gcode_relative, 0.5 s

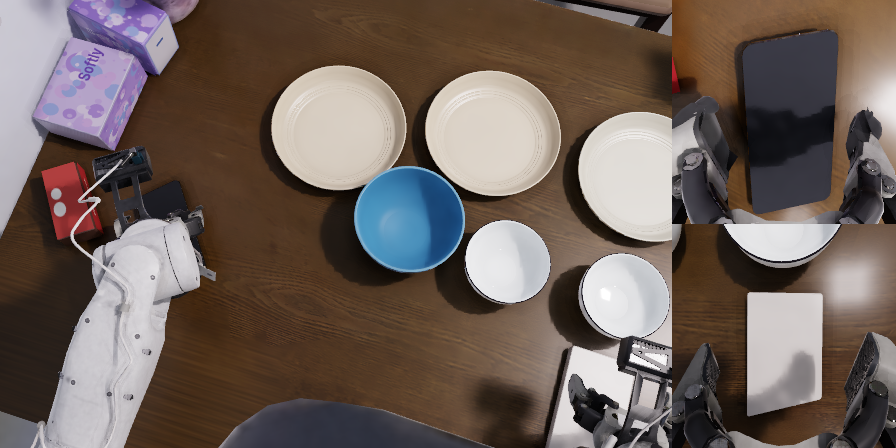R 336 -294 87, 63 0 -78, 0 -100 0, 105. L 385 339 23, 39 28 -88, 58 -82 0, 91. Camera 176 20 1027, 27 8 -96, 30 -96 0

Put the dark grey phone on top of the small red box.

T1 G91 G1 X0.0 Y0.0 Z0.0 A0.0 B0.0 C0.0 S105.1
T2 G91 G1 X0.0 Y0.9 Z-7.1 A0.3 B0.0 C0.0 S71.1
